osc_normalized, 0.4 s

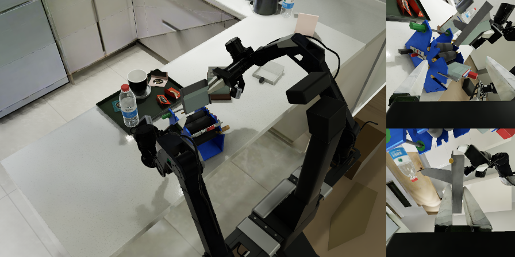R 448 -65 233, 10 96 -25, -93 18 33, 18. L 417 125 202, 41 -88 -22, -45 -41 79, 98. Camera -235 649 1148, 48 -45 -75, -69 -73 0

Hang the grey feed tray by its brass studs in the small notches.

[0.040, 0.025, -0.080, -0.002, 0.006, -0.001, 0.91, 0.000, 0.000, 0.000, 0.000, 0.000, 0.000, -1.00]
